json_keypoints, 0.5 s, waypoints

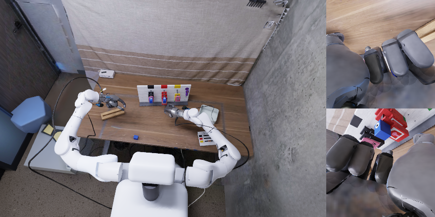R 599 -71 190, 84 6 -54, 7 -100 -1, 50, tips -27 -134 239, -24 -190 238, -4 -138 138, 19 -142 130, 32 -145 124. L 511 284 266, -44 -59 -68, 81 8 -58, 52, tips -54 137 231, -52 197 232, -18 138 131, 4 142 127, 23 144 123. Camera -184 -41 1394, 54 2 -84, 7 -100 2
{"right": {"points": [498.5, -78.8, 254.2, 597.0, -36.5, 189.9, 601.7, -106.5, 189.4], "thumb": [-26.5, -133.7, 239.1], "index": [-23.6, -189.7, 238.5], "middle": [-4.1, -138.0, 138.3], "ring": [18.7, -141.9, 130.0], "little": [32.4, -145.1, 124.0]}, "left": {"points": [563.4, 354.7, 347.9, 540.0, 286.8, 245.3, 482.0, 281.4, 287.2], "thumb": [-54.1, 137.4, 231.1], "index": [-51.7, 197.4, 231.7], "middle": [-18.4, 138.3, 130.7], "ring": [4.2, 142.3, 127.2], "little": [22.5, 144.5, 123.1]}}

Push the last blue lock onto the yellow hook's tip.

{"right": {"points": [371.4, 72.4, 228.4, 465.9, 105.4, 152.9, 463.3, 32.4, 153.0], "thumb": [-26.5, -133.8, 239.1], "index": [-23.5, -189.5, 238.5]}, "left": {"points": [563.6, 354.8, 348.2, 541.2, 287.1, 244.8, 481.1, 281.4, 288.2], "thumb": [-54.0, 137.7, 231.1], "index": [-51.5, 197.0, 231.7], "ring": [4.2, 142.2, 127.3], "little": [22.5, 144.6, 123.0]}}
